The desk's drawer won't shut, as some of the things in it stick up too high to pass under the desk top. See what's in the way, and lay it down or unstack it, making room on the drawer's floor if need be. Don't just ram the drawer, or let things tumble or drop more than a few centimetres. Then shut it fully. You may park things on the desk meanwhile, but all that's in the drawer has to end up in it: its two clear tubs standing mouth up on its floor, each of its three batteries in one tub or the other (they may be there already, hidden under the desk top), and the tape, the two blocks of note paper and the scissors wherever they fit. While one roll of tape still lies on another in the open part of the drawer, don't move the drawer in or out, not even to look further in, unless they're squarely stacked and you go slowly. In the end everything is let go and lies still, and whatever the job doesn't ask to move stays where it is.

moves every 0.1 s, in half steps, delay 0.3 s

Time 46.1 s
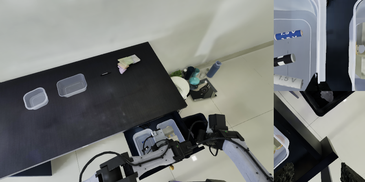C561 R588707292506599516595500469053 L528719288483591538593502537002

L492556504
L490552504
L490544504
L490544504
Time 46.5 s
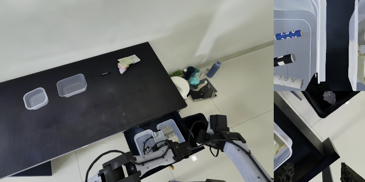C561 R588706292504598519595502470053 L529725288485591538593501537002

L488546505
L488544505498500506498
L486542505498500506498
L486540505
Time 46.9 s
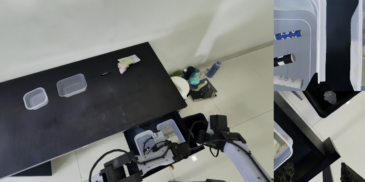C561 R588706292504598519595502470053 L529728288485591538593500537002

L490536504
L490530504
L488528503
L488524503
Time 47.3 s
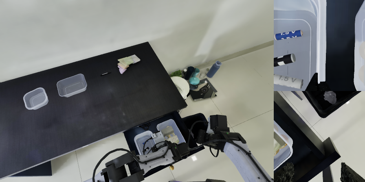C561 R588706292504598519595502470053 L529731288484591538593501537002

L488524503
L486524503
L486524503
L488522503498502504534
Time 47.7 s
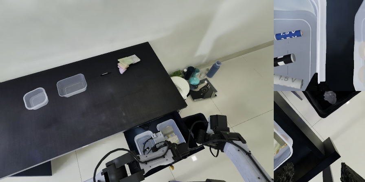C561 R588706292504598519595502470053 L529732288485591538593500537002

L490514500500502504534
L496508500500500502522
L500504500
hold
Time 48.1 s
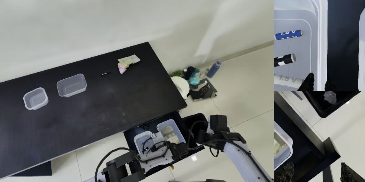C561 R588706292504598519595502470053 L528734289483591537593502537024

hold
L502496502
L504496502
L504496502
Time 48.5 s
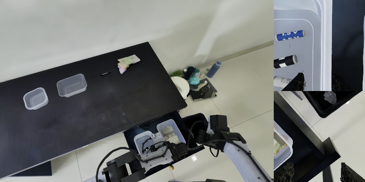C561 R588706292504598519595502470053 L527735289482591537593503537035

L502496502
L502496502
L502496502
L502496502
L504496502
L502496502
L502498502
L502498500
L504498500
L502498500
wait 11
L502490500
L502484500
L500470500
L500456500
L496434498
L494412498
L482398495
L474390491498502498500
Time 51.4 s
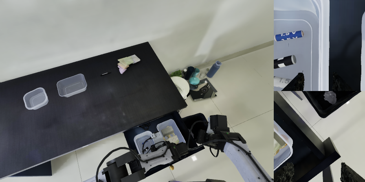C561 R588706292504598519595502470053 L528735289483591537593502537035

L453402484
L429424475492504504500
R496502496 L413446472488504507500
R490504490 L413456472488506505500
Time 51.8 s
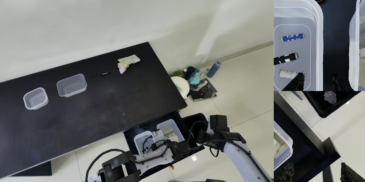C561 R588706292504598519595502470053 L528723289486591539593499537035

R477506481 L419458472488506501500
R467508475500498500500 L431456471488508495500
R455512468502494502500 L437458471486508491500
R450514462504492502500 L435460471486508491500
